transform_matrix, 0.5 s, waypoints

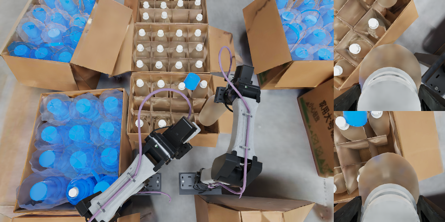R 367 -248 679, 34 -7 -94, -21 -98 0, 57. L 166 -31 718, 24 -28 -93, -77 -64 -1, 58. Camera 57 27 1388, 33 -1 -94, -1 -100 1
right matrix: 0.917 -0.211 0.337 0.367 -0.200 -0.977 -0.069 -0.248 0.344 -0.004 -0.939 0.679; gripper: 0.057
left matrix: 0.590 -0.770 0.243 0.166 -0.716 -0.638 -0.284 -0.031 0.374 -0.006 -0.927 0.718; gripper: 0.058

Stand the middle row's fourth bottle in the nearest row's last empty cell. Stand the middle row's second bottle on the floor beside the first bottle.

right matrix: 0.890 -0.180 0.418 0.343 -0.160 -0.984 -0.083 -0.250 0.426 0.007 -0.905 0.703; gripper: 0.017
left matrix: 0.562 -0.785 0.261 0.146 -0.712 -0.620 -0.331 -0.034 0.422 0.000 -0.907 0.691; gripper: 0.018
